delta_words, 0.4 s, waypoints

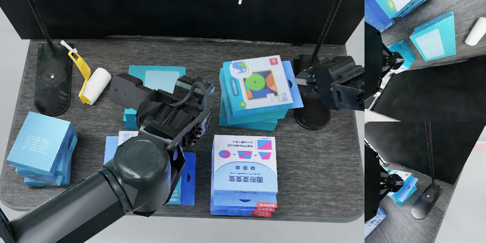R 238 766 452, -36 77 53, 34 64 -69, 0. L 46 766 428, 34 67 66, 25 -74 63, 0. Camera 907, 0 91 42, 100 0 0

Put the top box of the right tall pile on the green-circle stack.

R right 8 away 8 tipaway 0 L right 12 away 8 cw 1
